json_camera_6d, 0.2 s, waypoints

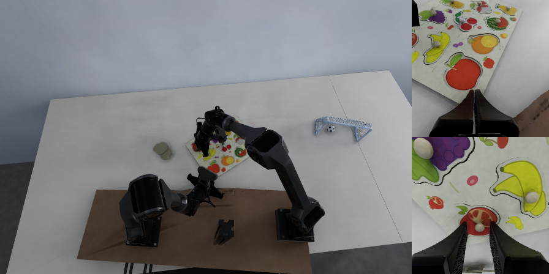R -36 41 1053, -30 47 83, 19 88 -43, 25. L 26 180 985, 39 -25 89, 85 46 -25, 0. Camera 976, -1 -46 -89
{"right": {"position": [-0.036, 0.041, 1.053], "rotation": [0.935, -0.025, 0.354, 0.187, 0.884, -0.430], "gripper": 0.025}, "left": {"position": [0.026, 0.180, 0.985], "rotation": [0.345, -0.853, -0.392, 0.853, 0.459, -0.248], "gripper": 0.000}}

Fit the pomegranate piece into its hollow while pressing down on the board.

{"right": {"position": [-0.035, 0.032, 1.035], "rotation": [0.936, -0.018, 0.352, 0.180, 0.883, -0.433], "gripper": 0.026}, "left": {"position": [0.022, 0.174, 0.969], "rotation": [0.359, -0.856, -0.372, 0.855, 0.461, -0.236], "gripper": 0.000}}
